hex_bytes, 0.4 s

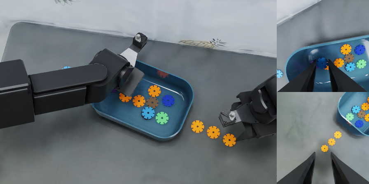R 221 931 237, -38 90 -21, -33 8 94, 38. L -32 993 382, 15 97 20, 83 -1 -56, 30. Camera 1030, 0 94 33, 100 0 0

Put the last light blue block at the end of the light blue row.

8008008008008008009EF7F9808809800800800BFF
